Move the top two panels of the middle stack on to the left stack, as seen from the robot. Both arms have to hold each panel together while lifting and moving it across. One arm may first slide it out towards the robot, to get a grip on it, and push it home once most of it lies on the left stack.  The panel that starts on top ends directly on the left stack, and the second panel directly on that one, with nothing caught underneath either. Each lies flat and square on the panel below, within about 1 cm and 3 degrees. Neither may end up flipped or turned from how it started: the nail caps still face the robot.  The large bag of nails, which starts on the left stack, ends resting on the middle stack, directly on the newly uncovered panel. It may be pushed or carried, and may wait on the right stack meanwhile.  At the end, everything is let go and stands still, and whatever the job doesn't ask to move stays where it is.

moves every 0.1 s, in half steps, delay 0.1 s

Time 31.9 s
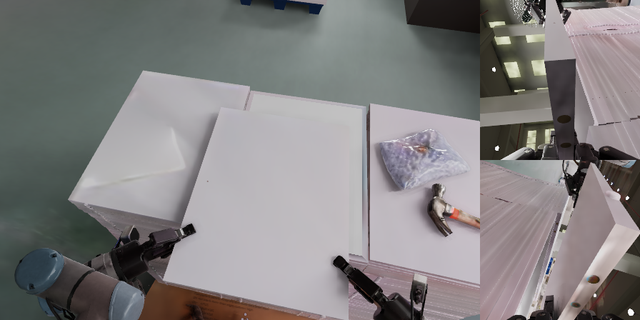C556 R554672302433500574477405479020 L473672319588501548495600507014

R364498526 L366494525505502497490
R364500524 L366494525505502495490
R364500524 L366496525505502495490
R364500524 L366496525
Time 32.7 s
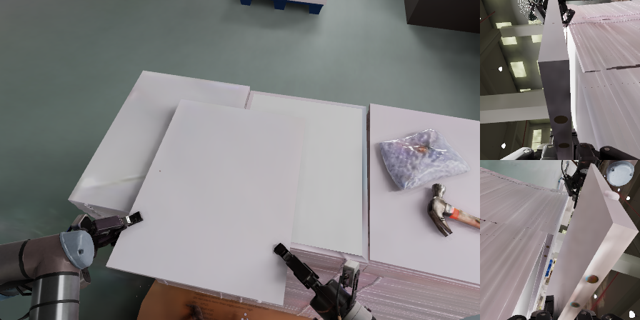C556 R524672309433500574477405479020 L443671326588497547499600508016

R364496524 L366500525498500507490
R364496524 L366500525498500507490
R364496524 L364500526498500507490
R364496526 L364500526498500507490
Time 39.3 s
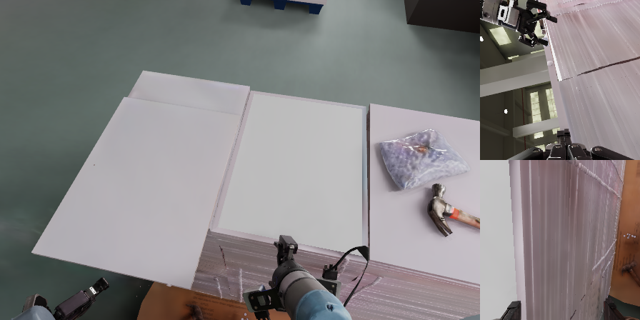C556 R524690307492582556485555418088 L427680291570499571484597516000

R551532570549530467500
R531530542532520482500
R518526522518512489500
R509520510509506496500
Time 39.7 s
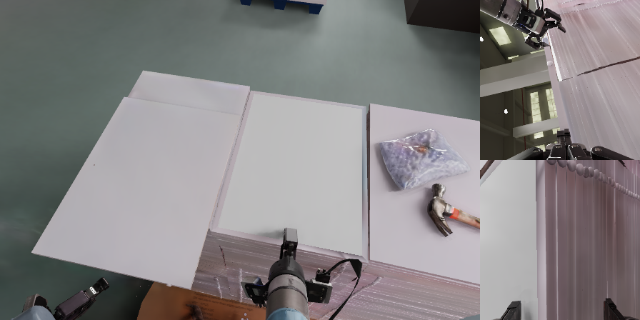C556 R531694317514567573487574435088 L427680291570499571484597517000

R503514505
R500510502
R500506502
R500506502
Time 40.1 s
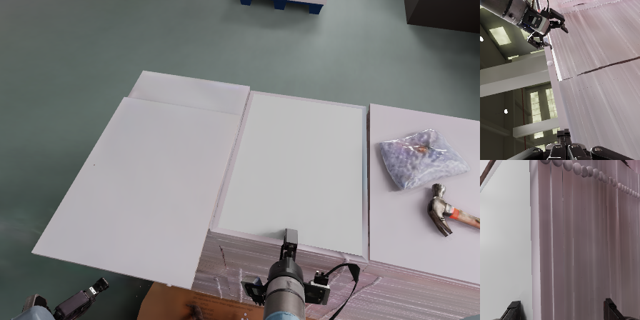C556 R532695318516564575486577437088 L427680291570499571484597517000

R500506500
R500506500
R498506500
R498506500
R500506500
R500506500
R500506500
R500506500
R498506500
R500506500
R500506500 L503502505
R500506498 L505502511501500498500
R499506496 L509502520
R498506492 L511502526503502497500
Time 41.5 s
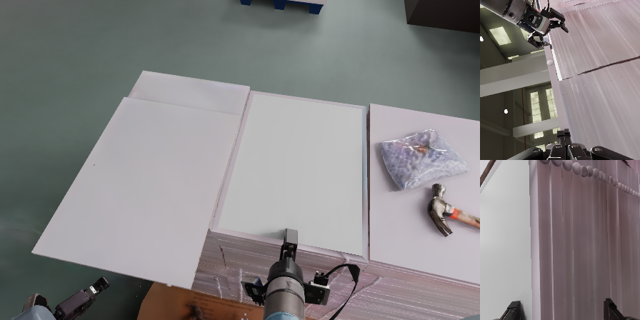C556 R532695318516564575486577438088 L427680292570499571484597517000

R498506490 L512502532
R497506488 L511502536
R495506487 L511502543
R494506485 L512502547
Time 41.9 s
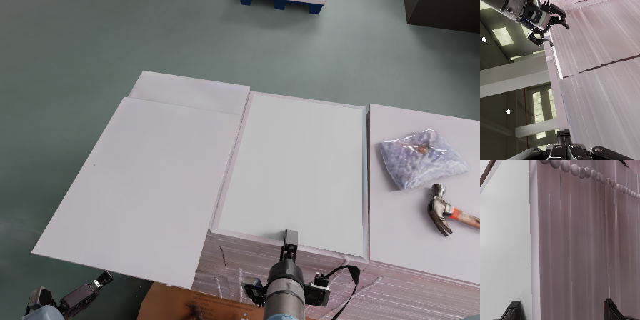C556 R532695318516564575486577438088 L428680295570498571485597518000

R494506485 L512502555
R494506485 L514500563
R496506484 L515500568
R496506484 L517500574
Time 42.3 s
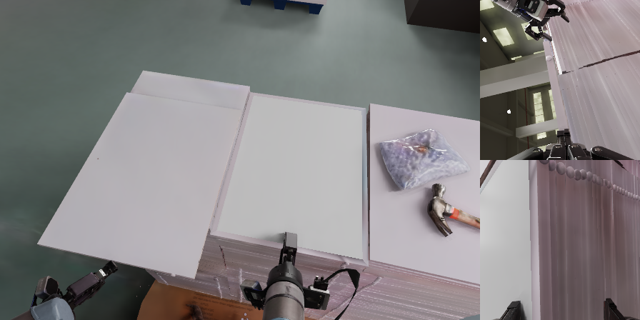C556 R531695316516564575486577438088 L430680302571497571486597518000

R497506486 L516500579498502500500
R497506486 L516500580
R495506489 L518500580
R496506491 L519500582498504500500
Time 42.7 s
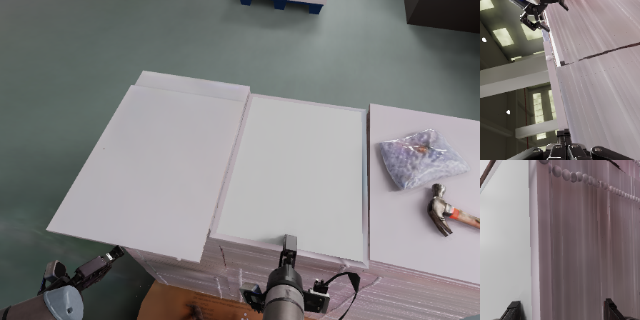C556 R531695314516564575486577438088 L432680311571498570486597518000

R496506493 L518502580
R497506495 L518502580
R497506497 L517500576499502502500
R497506497 L516500570
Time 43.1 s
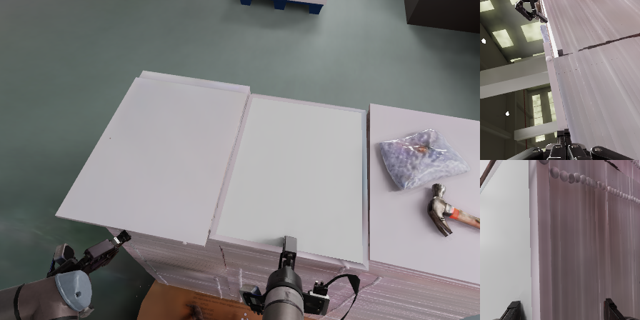C556 R531695313516564575486577438088 L434680320572498569486597517000

R498506499 L513500561
R500506498 L511500551
R500506498 L507500537
R500506498 L507500529
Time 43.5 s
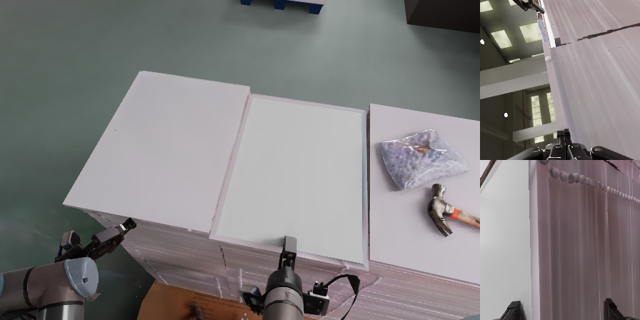C556 R531695313516564575486577438088 L435680328572499569485597517000

R498506499 L504500517
R498506499 L503500512
R498506499 L501500506
R498506499
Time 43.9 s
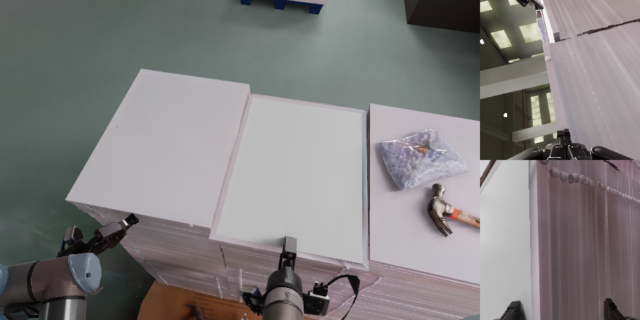C556 R531695313516564575486577438088 L436680330572499569485597517000

R498506499
R500506498
R500506498
R500506498
R498506499
R498506500
R498506500
R498506500
R498506500
R498504500504500499500 L499500488
R498500500510498498500 L500500475
R498492499525498494500 L511502452500502500500
R498484499537496493500 L524504430498504500500
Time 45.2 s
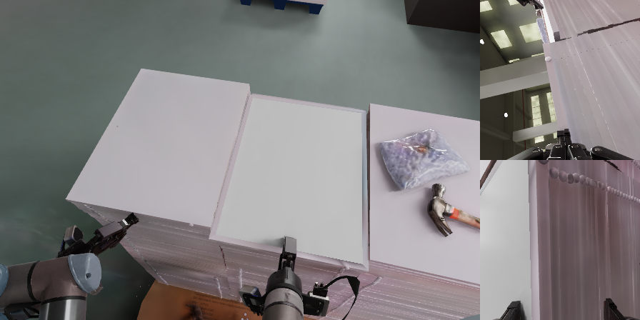C556 R531695313516562576486578439088 L436680330572499569485597517000

R497476497547494490500 L558510428498510500500
R497466495555494490500 L588514432498516500500
R496466493557494490500 L622520444498522499540
R498464492559494489500 L645524455495528497540
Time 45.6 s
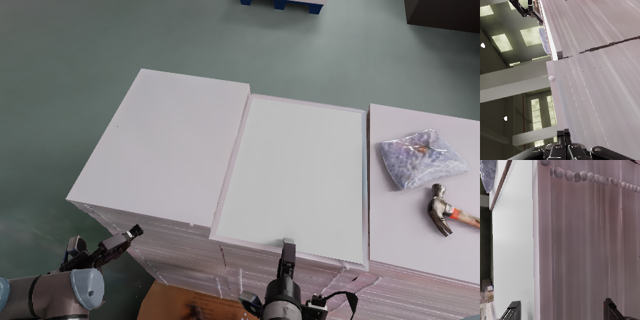C556 R530693313517547586491588453088 L442680322575500567485597517000

R498466492557494490500 L656528463488532493540
R498466490557494490500 L659530466481536488540
R498470490551494491500 L637526472478534487533
R498472490548494492500 L613522476479530489518
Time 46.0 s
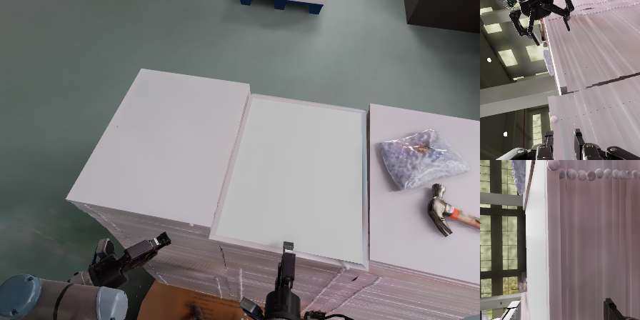C556 R530689313516525596496597476088 L460683318582500557490598515033

R498480490535496493460 L576514483485520491500
R498484492526498496460 L547510490490512494500
R501490496516498496460 L525506494495506497500
R500494498510500498490 L512504497
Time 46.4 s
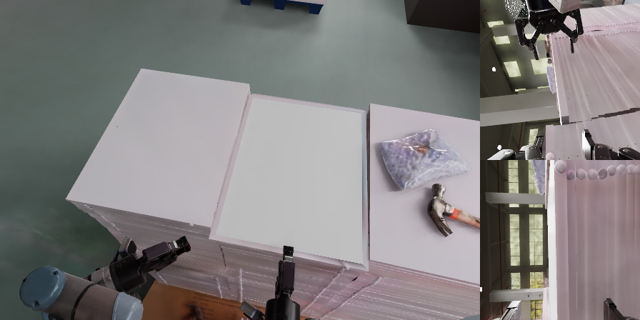C556 R530686312515508599499600492081 L471685315587500549495599509044

R500498498504500499460 L506502499
R500498500502500500460
R500500500500500500460
R500500500500500500460
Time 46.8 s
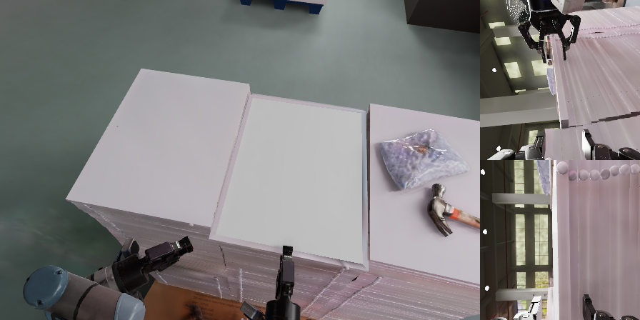C556 R530686312515505599499600495043 L472686315588500548495600508044

R500500500500500500462
R500500500500500500476
R500498500500500500487
R500498500500500500487
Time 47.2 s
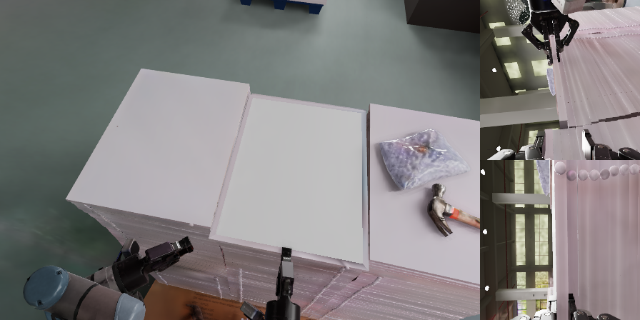C556 R530686312515505599500600495013 L472686315588500548496600508044

R498498492500500500487
R496496484
R489494457
R483492434
R478494404
R474496381
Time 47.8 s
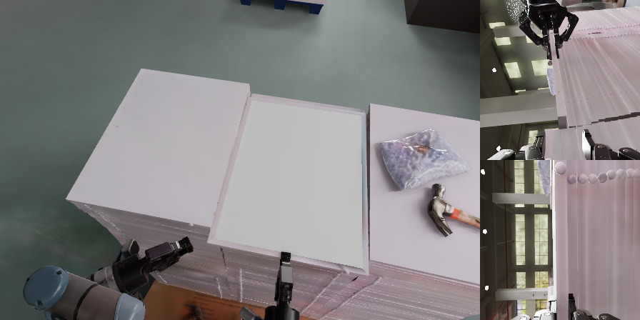C556 R529686309515506599500600494013 L472686315588500548496600508044

R473498367
R471500359
R476500370
R479500384
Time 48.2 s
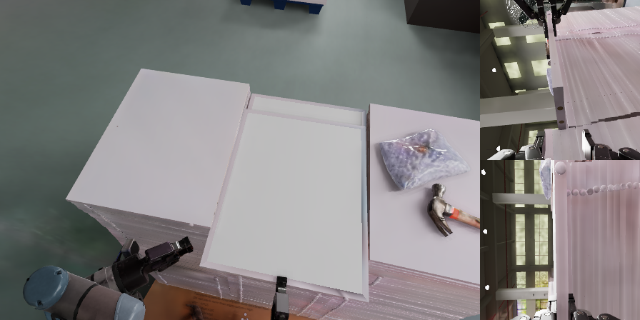C556 R525685292515506599500600494013 L472686315588500548495600508044

R487500415500500500531
R492498442500500500531
R495500462498500500531
R496500476494498501531
